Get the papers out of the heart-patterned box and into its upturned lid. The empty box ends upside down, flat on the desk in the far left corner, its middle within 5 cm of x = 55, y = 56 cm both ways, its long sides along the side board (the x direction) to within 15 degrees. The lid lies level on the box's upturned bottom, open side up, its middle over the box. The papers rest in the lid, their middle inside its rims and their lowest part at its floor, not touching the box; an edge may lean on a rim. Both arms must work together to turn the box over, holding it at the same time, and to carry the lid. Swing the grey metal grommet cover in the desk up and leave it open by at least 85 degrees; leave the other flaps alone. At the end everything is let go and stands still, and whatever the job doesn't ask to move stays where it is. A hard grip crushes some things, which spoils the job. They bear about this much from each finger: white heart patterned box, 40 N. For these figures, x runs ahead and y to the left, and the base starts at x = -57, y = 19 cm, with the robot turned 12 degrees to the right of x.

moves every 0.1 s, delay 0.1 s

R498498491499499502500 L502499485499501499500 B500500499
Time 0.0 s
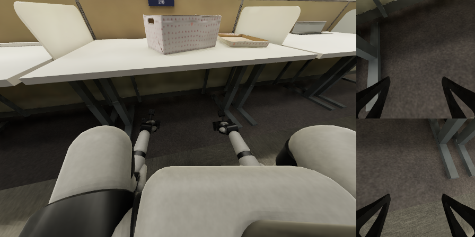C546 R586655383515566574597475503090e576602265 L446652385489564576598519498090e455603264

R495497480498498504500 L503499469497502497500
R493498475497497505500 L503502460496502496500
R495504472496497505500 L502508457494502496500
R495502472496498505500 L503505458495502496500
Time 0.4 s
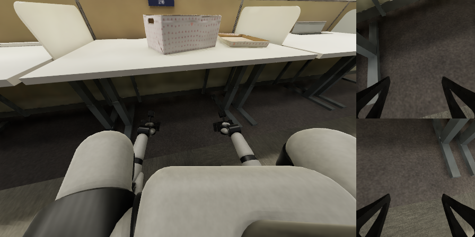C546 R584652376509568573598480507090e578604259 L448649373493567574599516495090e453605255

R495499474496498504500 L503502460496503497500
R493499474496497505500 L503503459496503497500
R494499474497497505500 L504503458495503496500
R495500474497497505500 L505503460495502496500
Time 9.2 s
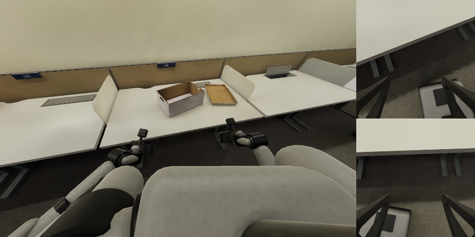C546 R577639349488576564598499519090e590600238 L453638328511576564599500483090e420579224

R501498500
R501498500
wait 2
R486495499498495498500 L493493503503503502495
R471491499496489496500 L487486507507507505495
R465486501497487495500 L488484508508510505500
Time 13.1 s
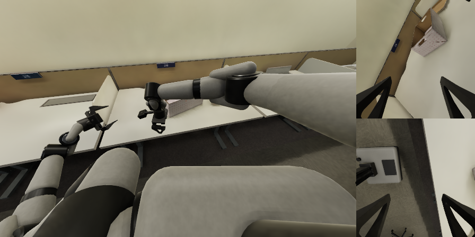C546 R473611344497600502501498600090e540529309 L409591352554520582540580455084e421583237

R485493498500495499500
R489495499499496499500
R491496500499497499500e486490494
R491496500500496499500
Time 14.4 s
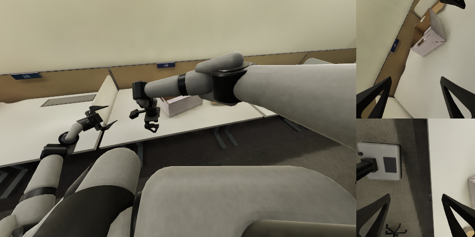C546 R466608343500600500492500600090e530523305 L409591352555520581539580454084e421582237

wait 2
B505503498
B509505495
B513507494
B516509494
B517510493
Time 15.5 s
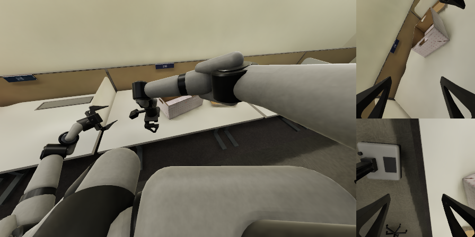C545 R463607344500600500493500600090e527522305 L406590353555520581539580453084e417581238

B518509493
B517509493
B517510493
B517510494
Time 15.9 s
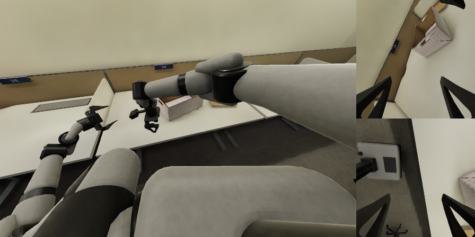C546 R466611343500600500493500600090e530526304 L409594352555520581539580453084e420585237

B517510494
B517510493
B517510493
B518510493
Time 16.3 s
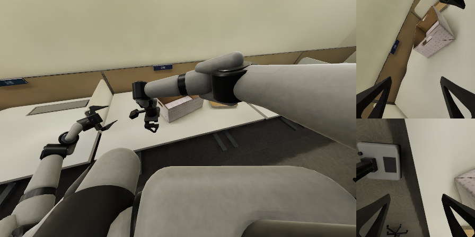C546 R467611344500600500493500600090e530526305 L409594353555520581539580453084e421585238

B518509493
B518509493
B518509493
B517510493
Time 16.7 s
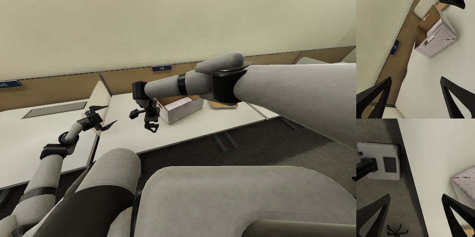C546 R468610341500600500493500600090e532525303 L411593350555520581539580453084e422584235

B517510493
B517510493
B517510493
B517510493
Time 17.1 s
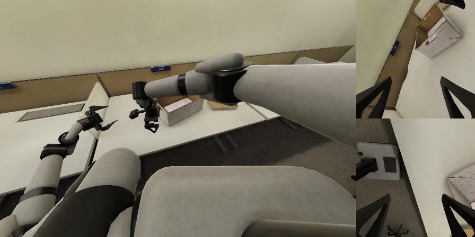C546 R465611344500600500494500600090e528526305 L408594353556520580538580453084e418585238

B517510493
B517510494
B518510494
B518509493
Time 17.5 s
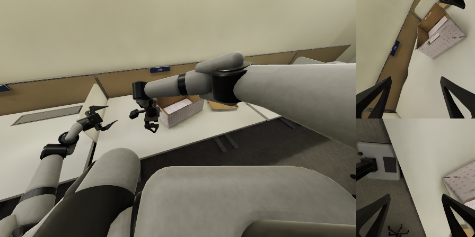C546 R468611345500600500493500600090e532526306 L410595353555520581539580454084e422585239

B518509493
B518509493
B517510493
B517510493
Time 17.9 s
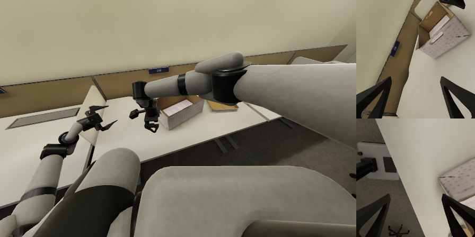C546 R466612345500600500493500600090e530527307 L409595354555520581539580453084e420586239

B517510493
B517510493
B517510493
B517510493
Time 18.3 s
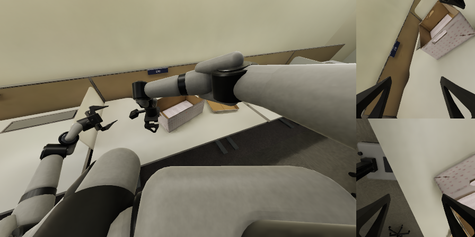C547 R470612342500600500493500600090e534527304 L413596351555520581539580453084e425586236

B517510493
B518510494
B518510494
B518510493
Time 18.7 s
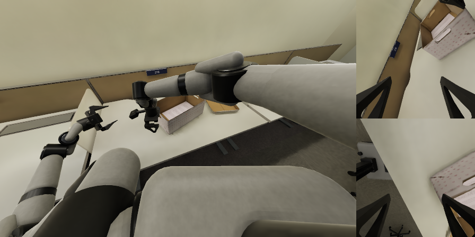C546 R464608343500600500493500600090e528523304 L406591352555520581539580453084e418582237

B517510493
B517509493
B517509493
B517509493
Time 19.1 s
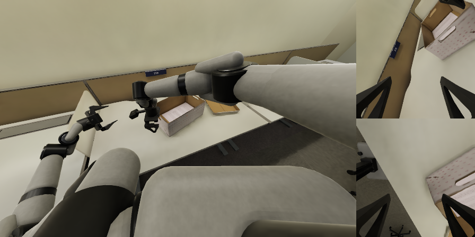C546 R467611344500600500493500600090e530526305 L409594353555520581539580453084e420585238

B517510493
B517510493
B517510493
B518510494
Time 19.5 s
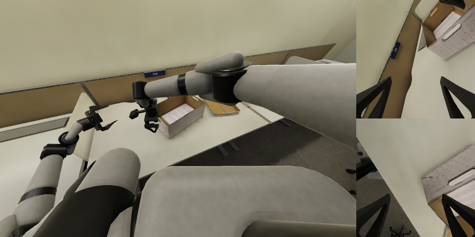C547 R465612341500600500494500600090e529528302 L408596350556520581539580453084e419587235

B518510494
B518510493
B517510493
B517510493
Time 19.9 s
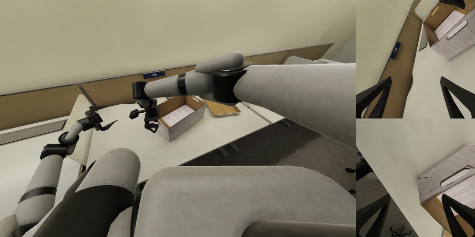C546 R469608348500600500494500600090e533523309 L412591357556520581539580453084e423582242

B517510493
B517510493
B517510493
B517510493
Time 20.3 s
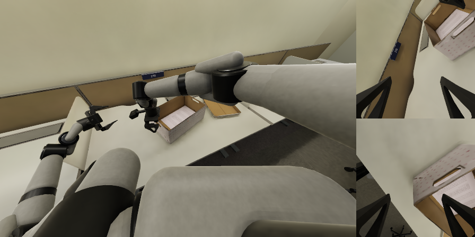C546 R465609346500600500493500600090e529524307 L408592354555520581539580453084e419583239

B517510493
B517510493
B518510493
B518509493
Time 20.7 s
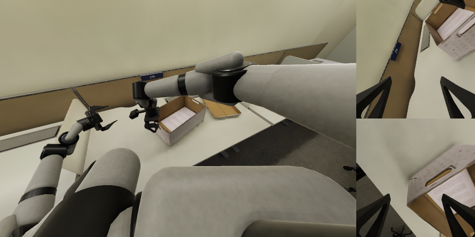C545 R469611347500600500493500600090e533526308 L412594356555520581539580453084e423585241

B518509494
B517510494
B517510493
B517510493
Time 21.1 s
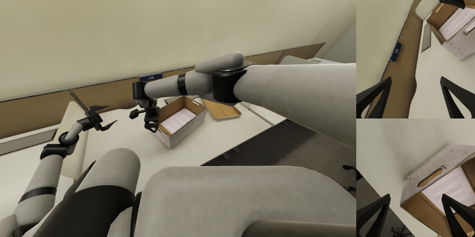C546 R466612344500600500493500600090e530527305 L409595353555520581539580453084e420586238

B517510493
B517510493
B517510493
B517510493
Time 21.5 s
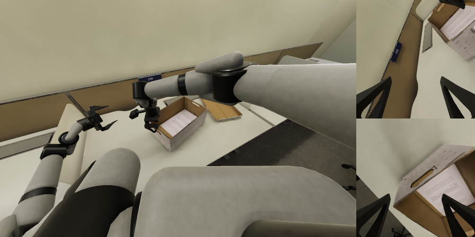C546 R467611345500600500493500600090e530526307 L409594354555520581539580453084e421585239

B517510493
B517510494
B517510493
B517510493
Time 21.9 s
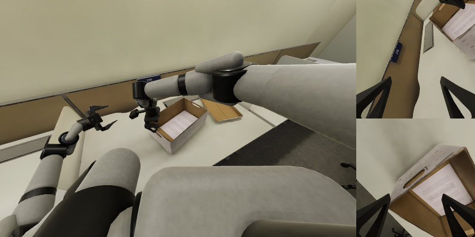C547 R465612342500600500493500600090e529527303 L408595351555520581539580453084e419586236

B513507495
B509505497
B505503499
hold
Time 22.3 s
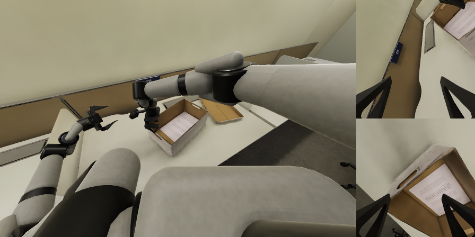C546 R467613346500600500492500600090e531529308 L409597355555520581539580454084e422588240

hold
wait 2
R494510493
R489520485
R489530483
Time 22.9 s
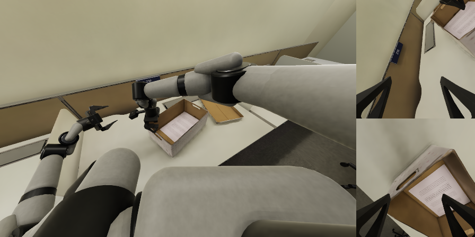C546 R465617344500600501492499600090e530531307 L409597354555520581539580454084e422588239

R492532485
R497532494500498500500
R498532497500497500500
R498521498500492500500
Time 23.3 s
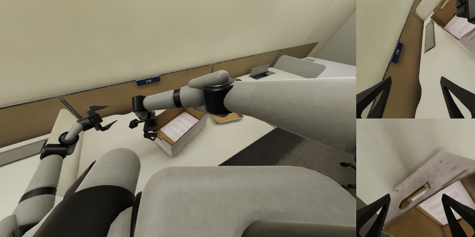C546 R464629341501600501490499600090e527538307 L409597354555520581539580454084e422588239

R497510497499487500500
R497502497499485501500
R498500497499484501500e508497503
R500500496499484500500
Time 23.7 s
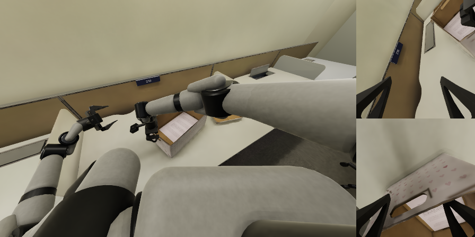C546 R463632341500600501471499596090e528539307 L409597354555520581539580454084e422588239

R502500497499485500500
R507500494500485500500
R512500489499484500500
R522500487500484500500
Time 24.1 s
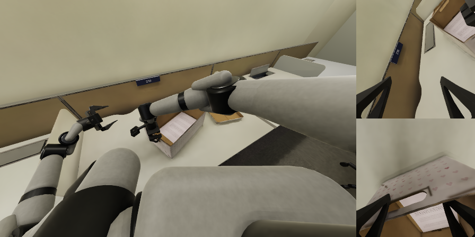C546 R464632339499600500451500587090e533536308 L409597354555520581539580454084e422588239

R531500488500485499500
R536500489501486499500
R537500490501487499500
R536500490501487500500
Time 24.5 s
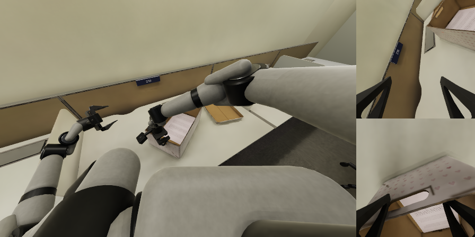C546 R476632333500600500434500576090e543530309 L409597354555520581539580454084e422588239

R535500490500486500500
R536500490500485500500
R536500491501485500500
R535500492501486500500e527487495
